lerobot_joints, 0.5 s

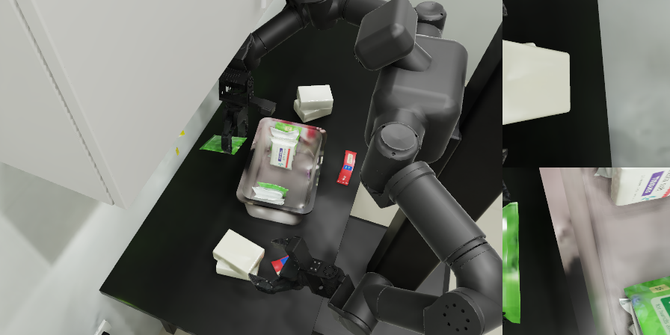R joints 94 -158 -75 -73 11 -34 56, 443 15 103, -6 22 -97, 6 97 21, 93. L joints 85 44 21 -128 36 -19 7, 225 353 117, 87 -15 -47, -17 -99 0, 108. Camera 59 803 1167, 23 -55 -80, -92 -39 1
{"right_j1.pos": 94.3, "right_j2.pos": -158.0, "right_j3.pos": -74.7, "right_j4.pos": -72.8, "right_j5.pos": 10.8, "right_j6.pos": -33.8, "right_j7.pos": 55.8, "right_grip.pos": 86, "left_j1.pos": 85.0, "left_j2.pos": 44.2, "left_j3.pos": 21.0, "left_j4.pos": -128.3, "left_j5.pos": 35.9, "left_j6.pos": -18.6, "left_j7.pos": 6.7, "left_grip.pos": 100}

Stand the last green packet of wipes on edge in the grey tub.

{"right_j1.pos": 92.7, "right_j2.pos": -141.7, "right_j3.pos": -81.8, "right_j4.pos": -96.7, "right_j5.pos": -17.2, "right_j6.pos": -11.0, "right_j7.pos": 60.7, "right_grip.pos": 62, "left_j1.pos": 85.0, "left_j2.pos": 44.2, "left_j3.pos": 21.0, "left_j4.pos": -128.3, "left_j5.pos": 35.9, "left_j6.pos": -18.6, "left_j7.pos": 6.7, "left_grip.pos": 100}
